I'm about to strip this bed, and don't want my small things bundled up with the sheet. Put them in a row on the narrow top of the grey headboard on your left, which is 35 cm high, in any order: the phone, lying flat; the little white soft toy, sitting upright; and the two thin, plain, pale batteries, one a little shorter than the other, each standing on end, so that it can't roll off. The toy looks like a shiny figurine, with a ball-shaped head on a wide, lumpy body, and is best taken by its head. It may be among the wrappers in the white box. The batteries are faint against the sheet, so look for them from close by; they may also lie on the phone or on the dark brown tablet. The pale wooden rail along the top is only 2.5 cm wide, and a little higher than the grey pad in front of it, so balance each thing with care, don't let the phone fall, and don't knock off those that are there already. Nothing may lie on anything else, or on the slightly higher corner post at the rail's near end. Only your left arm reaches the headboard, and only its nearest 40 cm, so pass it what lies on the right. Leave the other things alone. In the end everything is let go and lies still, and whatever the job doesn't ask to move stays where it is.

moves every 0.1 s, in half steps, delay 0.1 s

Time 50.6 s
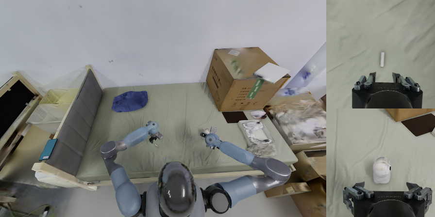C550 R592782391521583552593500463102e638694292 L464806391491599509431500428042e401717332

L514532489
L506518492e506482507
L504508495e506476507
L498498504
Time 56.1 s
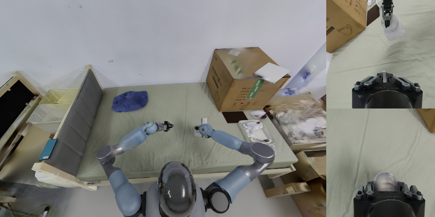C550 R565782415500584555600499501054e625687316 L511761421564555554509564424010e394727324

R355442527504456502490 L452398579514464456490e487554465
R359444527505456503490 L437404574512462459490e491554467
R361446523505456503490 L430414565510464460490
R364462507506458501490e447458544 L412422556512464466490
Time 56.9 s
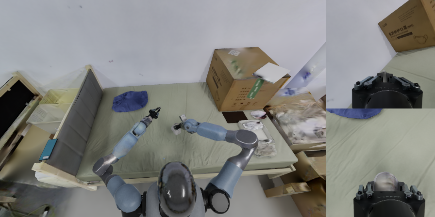C550 R512777411467583545580500560054e606678333 L475729445542516589571555457010e388740310

R366520437501456503490e435476540 L366456526508464477490
R366520437502456501490e423470541 L366458523508466477490
R372518443504454500490 L366460523506466478491
R378520450504458502490 L362462517506464478491e502526477
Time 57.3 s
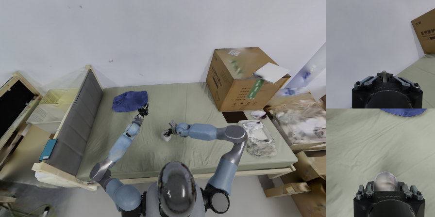C550 R487784398454583532557500582054e593677341 L448720451520505598587544480010e386744303

R382526450501462503490 L359468509507464481491e504526478
R401530461503468504490e424500531 L361480495504466482491
R424536473503476504490e433504526 L362484484504466482491
R462544491502488501490 L360488468505466485491
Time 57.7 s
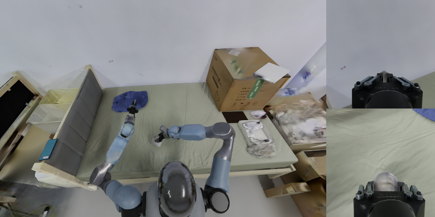C550 R471791390448583522540501592054e582680346 L423715450498501600594534501010e385747298

R478542501502494501490 L363496458503468488491
R489534504 L363498454503468488491
R488522503 L364496452503466488491
R489508506 L364496452501468487491
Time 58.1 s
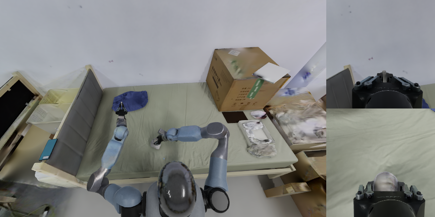C550 R469799390448583521538501592054e577683349 L395714442474500597594525525010e382749291

R493506501 L363496454501468487491e480490467
R496502500 L360494450503466488491e480486471
R496500500 L363496449503466488491
R496500500502500501540 L369500441502466490491
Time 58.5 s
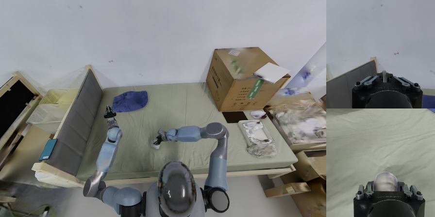C550 R468800390447582521538501592054e577684349 L367712432453501588587516546010e379748285

R496500500502500501540 L373500432502466490491
R496498500502498501540 L382502416501466489491e480486462
R492490503502498501525 L389502406500466491491e475480455
R492490503501500503511 L397496399501468494491
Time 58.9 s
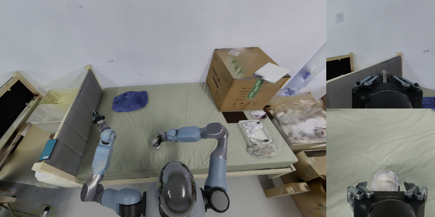C550 R469801390448583521538501593098e577685349 L342712416433505574574509567010e377748279

R496492505e507506499 L403500395501468494491
R498496504 L405500392501468494491
L405500392502468492491e479474450
L402500393502466492491e478468452
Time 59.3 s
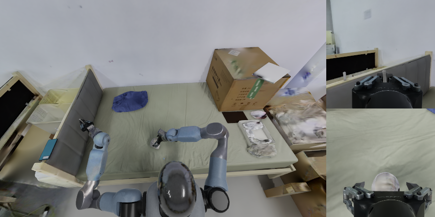C550 R468800390447582521538501592102e577685349 L322713395418509557557504582010e375746270

L402496393500466496491
L404504409501472494491
L400504420501474494491
L401506447500480496491e486470487
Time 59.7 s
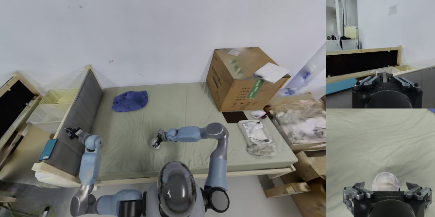C550 R468800390447582521538501592102e577685349 L301713375408513537538501593010e372741264

L402508470499484497491e481462493
L410510493498490499491
L419516513
L433512515
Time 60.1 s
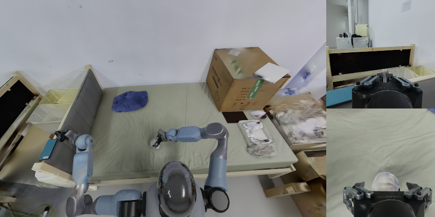C550 R468800390447582521538501592102e578685349 L286715375406514533533502594010e370737265

L445510510
L465506508
L477504502
L488500501e495486497
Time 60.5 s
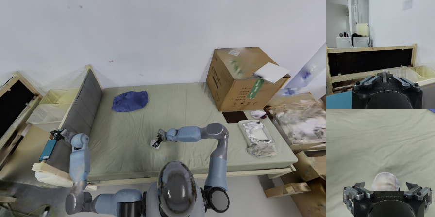C550 R468800390447582521538501592102e578685349 L278717377406514532533502595010e369734267

L494498499e495486496
L496496498
hold
hold
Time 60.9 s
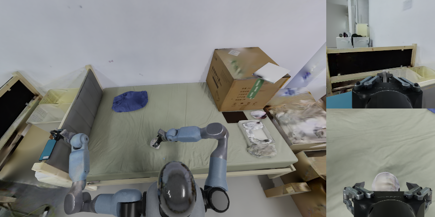C550 R468800390447582521538501592102e578685349 L278717376406514532532502595010e368733267

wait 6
L500504500
L500508500
L500518500
L499524502
L501524503
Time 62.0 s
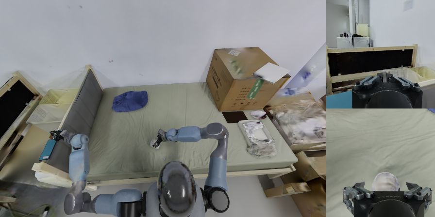C550 R468800390447582521538501592102e578685349 L277719376406513532532501595010e369734266

L502520501
L502516501
L501512503
L501508503
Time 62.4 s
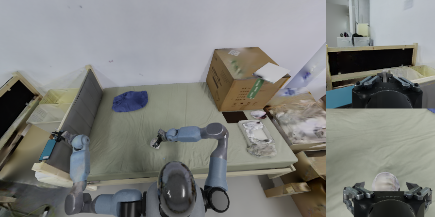C550 R468800390447582521538501592102e578685349 L277721376406513531532501595010e369734266

L501508503
L501506503
L501506503
L502506501
L502506501
L502506501
L502506501
L502506501
L502504501
L502504501
L502504501
L502504501
L502504501
L502504501
L502504501
L500504500
L500502500
L500500500
L500500500500500500521
L500500500500500500521
L500498500500500500517
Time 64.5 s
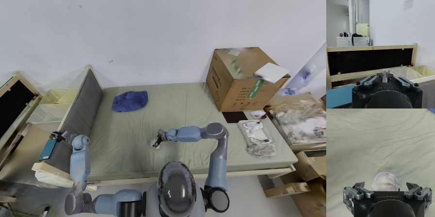C550 R468800390447582521538501592102e578685349 L278723377406514532533502594025e369735266

L496486498501500503505
L497482496
L497484496
L498490499
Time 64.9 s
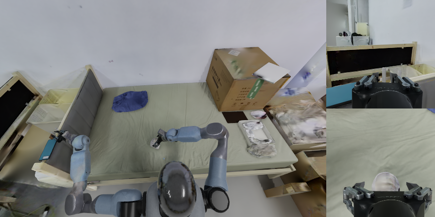C550 R468800390447582521538501592102e578685349 L277722377406514532533502595029e369735266

L500494500
L500496500
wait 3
R504494497 L505498498
R508488497 L510498498
R514476493 L523496493
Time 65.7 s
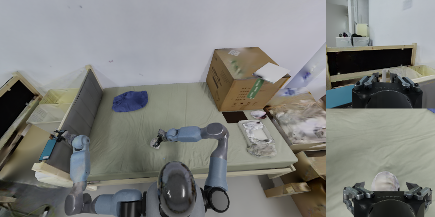C550 R469800390447582521538501592102e579684349 L278721376406513532533502594029e369735265

R518466491 L534494489
R528452487 L556490489500500500507
R536444484 L573490485500500500507
R556446493 L597500490497508501535
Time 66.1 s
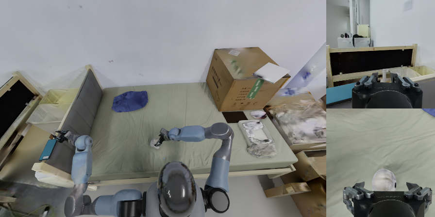C550 R475791389447582522539501592102e586679345 L288718373406513531532501595035e370737261

R570454502 L607508493496512503532
R595468522e558462456 L620528494497520507540
R608476533e560468453 L626540495496526509536e530550437
R623486549 L630560496494530508531e536550422
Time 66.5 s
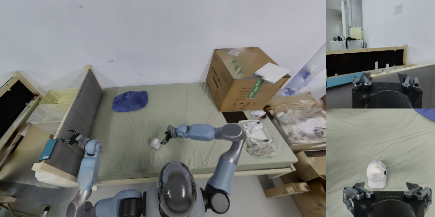C550 R493785391447582521538501593102e598673337 L311722372410509543543505590085e373742252

R628492557 L631564497493534510517
R633496551 L632570495493536510506
R633496538 L633572494493536510500
R634494512 L632574495492536507500
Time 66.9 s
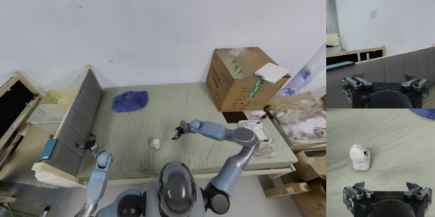C550 R519784400447582521538501593102e611673326 L338734372423503563563513576102e380747236

R631494493 L630574495490536507500
R630494472 L631574493489538504500e532492427
R629496456 L631578493488538501500e530488435
R627494451e575532396 L630576492491536500500
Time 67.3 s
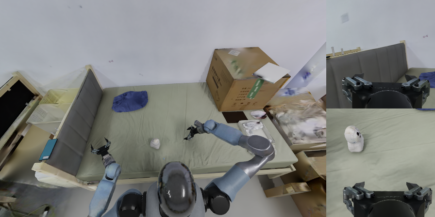C550 R547783396447582521538500592102e624675311 L365747372442504582581519556102e385745222

R625494450e569542395 L631574493491538500500
R605494459 L631576493488538497500
R589494466 L630576492488538497500
R560492480 L630572492488538497500e504486482
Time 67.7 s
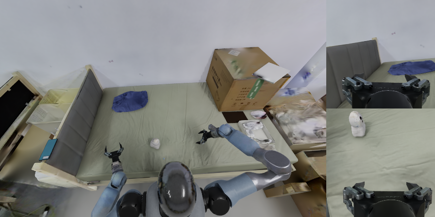C550 R570783386447582521538501593102e635681294 L392760371467509594593521530102e386740215

R541494488 L628574491489538495500e504494491
R516494494 L628572491491536491500
R504496500 L625574492488536492500
L627572493487538490500
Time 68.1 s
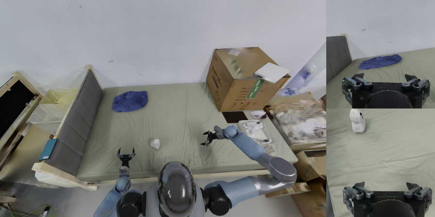C550 R575783385447582521539501592102e638684288 L420774369494517598598518502102e385739215

L626568495490536489500e495522524
L625568497488534488500e505538527
L623566498489534486500
L606556499491530487500
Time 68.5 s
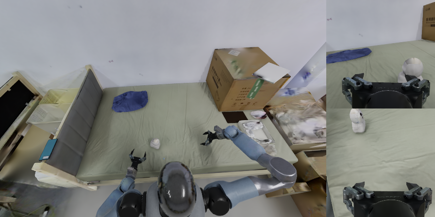C550 R575783385447582521538501592102e638684288 L447786367522523595596509475102e384743220

L589552498492524489500
L562536500494516493500e515536516
L541526502495510496500e514528509
L517512501
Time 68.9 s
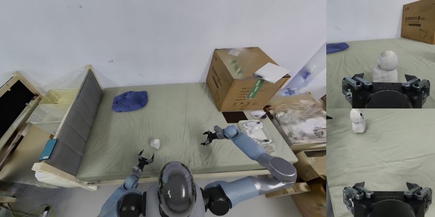C550 R575783385447582521538501592102e638684288 L461794367536525590593502462102e385748225

L504506502
L500504500
hold
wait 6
L504498511
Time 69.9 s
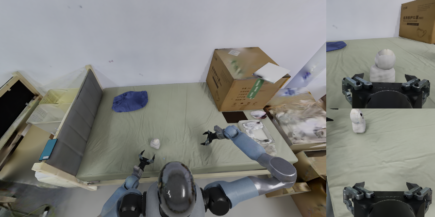C550 R575783385447582521538501592102e638684288 L462794367537526589592502462102e387751226

L510496520501498498500
L521490541503492499500
L529488556500490500500
L539484569501492498500
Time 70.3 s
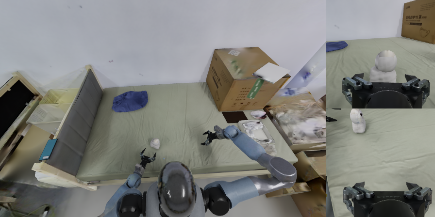C550 R575783385447582521538501592102e638684288 L465794374533527591594502466102e391759230

L537484577503492499500
L530496573503494499500
L526502567e549556551
L517510554e540540541
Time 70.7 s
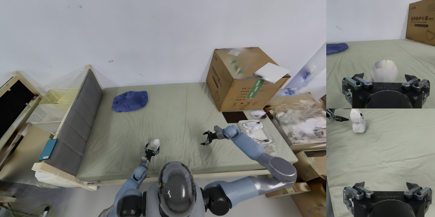C550 R575783385447582521538501592102e638684288 L472793389529525592595502469102e401772241

L513510543
L507508528
L504504515
L502502505500500500460
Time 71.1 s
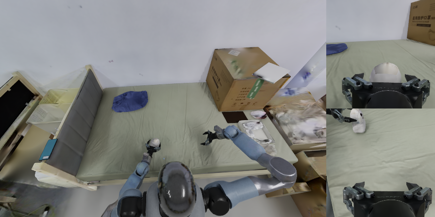C550 R575783385447582521538501592102e638684288 L473795394529525592595502470097e405776245

L501500503500500500460
L502500501500500500460
L500500500500500500460
L500500500500500500460
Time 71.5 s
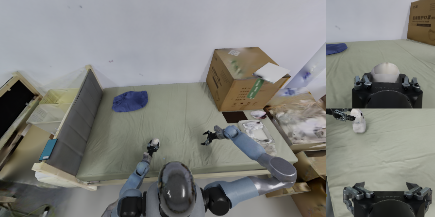C550 R575783385447582521538501592102e638684288 L474795394529525592595502470063e405776246

L500500500500500500460
L500500500500500500460
L500494500500500500460
L498488499
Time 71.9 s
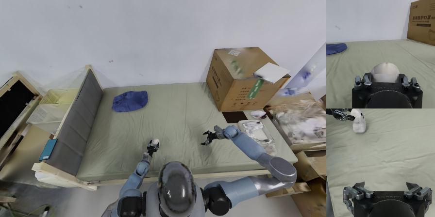C550 R575783385447582521538501592102e638684288 L474795394529525592595502470062e405776246

L496466500
L490444502
L468422507501496503490
L447414510502494505490
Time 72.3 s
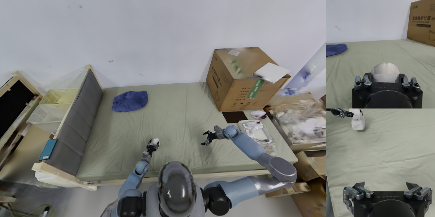C550 R575783385447582521538501592102e638684288 L471788394528528592595502470062e402774246

L414408515503492508490
L391416515500490509490
L376418519499486511490
L374422519499486511490
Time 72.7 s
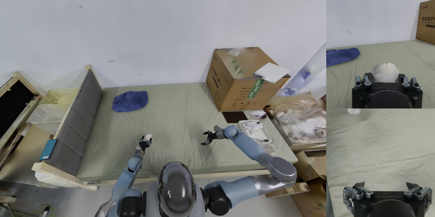C550 R575783385447582521538501592102e638684288 L451773397520531593597507477062e395768247

L371422517501486512490e439446507
L370420519501484512490e436438510
L368424518501482512490
L370424519502480510490
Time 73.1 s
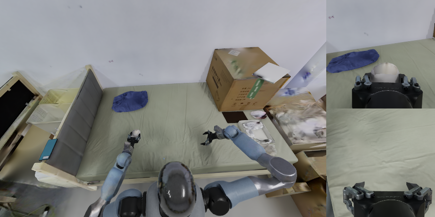C550 R575783385447582521538501592102e638684288 L425759401508533594598514487062e385759249

L368428518501478507490e457448511
L368426518501478507490e452440513
L365426519503476508490
L366428517504476506490
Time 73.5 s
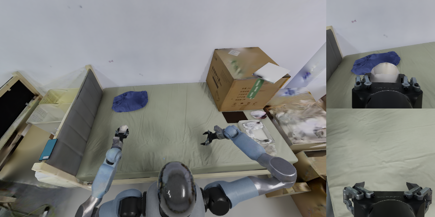C550 R575783385447582521538501592102e638684288 L399746404491533594598519502062e377749251

L368428518503476504490e460436515
L366426517503474504490e458426518
L366426517505472504490
L366428517505472503490
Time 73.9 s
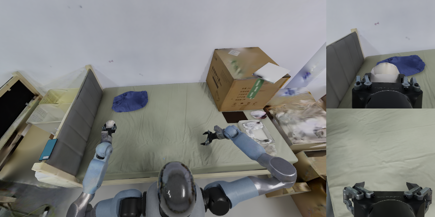C550 R575783385447582521538501592102e638684288 L373732408474531592596520520061e371738255

L368430518505472498490e473438525
L366428517506472496490e471424524
L365428514508470497490
L365430514509470495490
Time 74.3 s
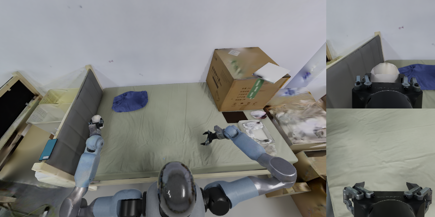C550 R575783385447582521538501592102e638684288 L347719411457528586590517539061e367728261

L369430516510472493490e490456544
L367426515511472492490e495472557
L364426512511470492490
L370432514512472488490
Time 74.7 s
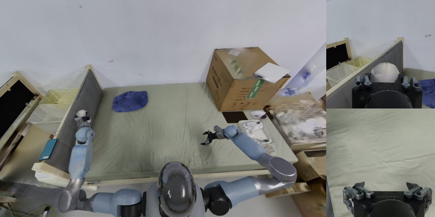C550 R575783385447582521538501592102e638684288 L320706415442526577581510557061e366723272

L379446514511478490490
L380458510509482491490e506470558
L388484508505488494490e502464538
L392498505504492497490
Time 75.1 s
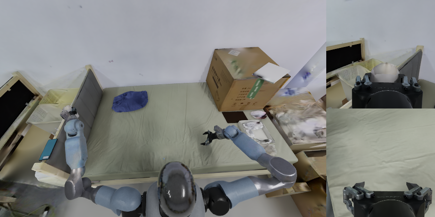C550 R575783385447582521538501592102e638684288 L297698418435525572574502567061e368721285

L402516501
L413520501
L430518498
L444518496
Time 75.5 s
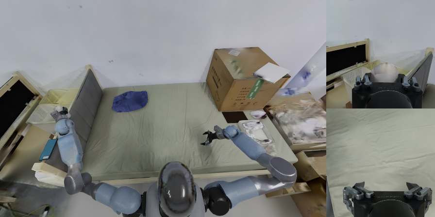C550 R575783385447582521538501592102e638684288 L279702418434525571573502568061e369717290

L464512497e496480503
L477508498e496480498
L487500499
L495498497
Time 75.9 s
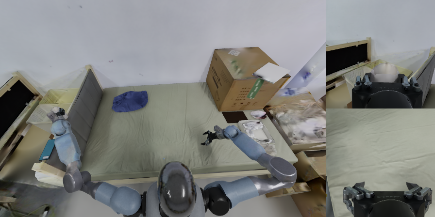C550 R575783385447582521538501592102e638684288 L275704418434526570573502568061e369714291

hold
L500496500
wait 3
L500500500
L500504500
L500512500
L501522498
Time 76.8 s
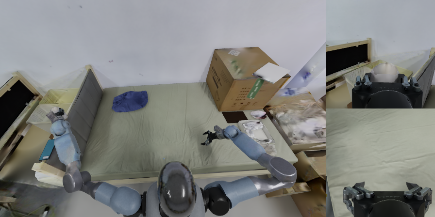C550 R575783385447582521538501592102e638684288 L275704418434525571573501568061e369714290

L501522498
L499520497
L500514500e494492489
L498510499e494488489
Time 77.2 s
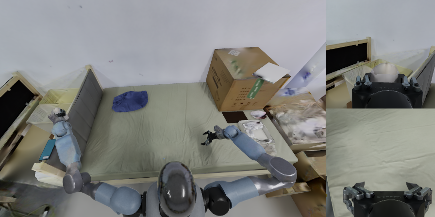C550 R575783385447582521538501592102e638684288 L275707418434525571573500568061e368715289

L497504496
L499504497
L499504497500500500540
L498504499500500500540
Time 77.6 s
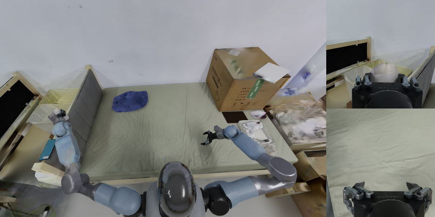C550 R575783385447582521538501592102e638684288 L275707418434525571573501568065e368714288

L498504499498500499537
L500504500498500499517
hold
hold
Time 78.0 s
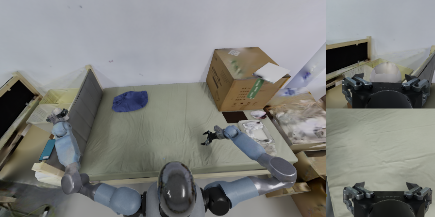C550 R575783385447582521538501592102e638684288 L275708418434526570573501568102e368714287

hold
L506498496
L510496489
L518494475
L527492466
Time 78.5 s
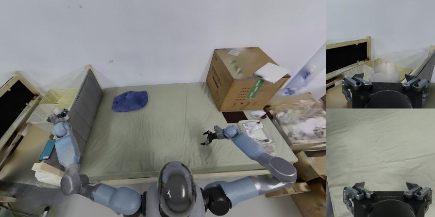C550 R575783385447582521538501592102e638684288 L277707415434526570573501568102e366713282

L547486460
L560484457
L575484458
L584486457
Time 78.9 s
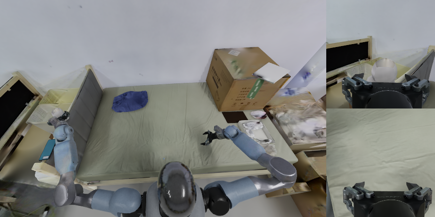C550 R575783385447582521538501592102e638684288 L289704405434526570572500569102e364709268

L591498447496496500500
L590508434494490499500
L589524418493484497500
L582540404490480493500
